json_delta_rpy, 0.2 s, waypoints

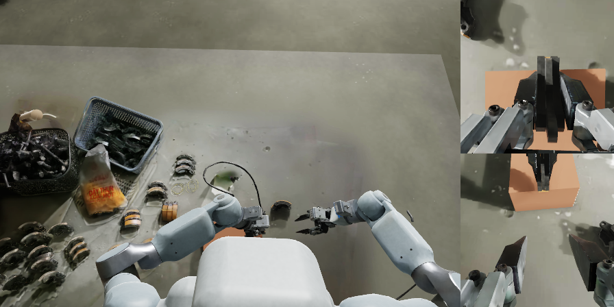R 357 -200 148, -4 70 -72, 100 6 0, 42. L 349 -64 93, 3 -42 -91, -100 -6 0, 19. Camera -1 30 1442, 45 2 -89, 3 -100 -1

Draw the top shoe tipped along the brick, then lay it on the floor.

{"right": {"position": {"x": 0.1, "y": 0.0, "z": 0.0}}, "left": {"position": {"x": -0.8, "y": 5.2, "z": -6.5}, "rotation": {"roll": 0.3, "pitch": 0.5, "yaw": 0.3}, "grip": 0.00}}
